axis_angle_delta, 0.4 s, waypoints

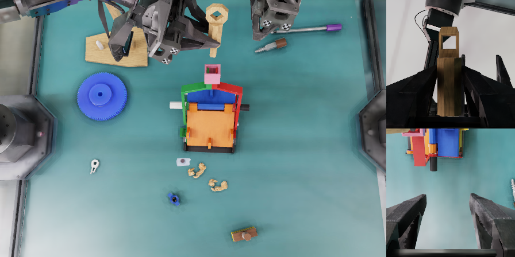R 151 -93 259, -27 26 -93, 96 -3 -28, 42. L 119 -16 277, -20 -84 -50, 97 -8 -24, 21. Camera -156 -7 792, 22 4 -97, 0 -100 -5

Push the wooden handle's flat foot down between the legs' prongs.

right gripper: 4.2
left position: -0.5 0.1 -1.4; rotation: 0.18 0.90 0.41 5.0; gripper: 0.0
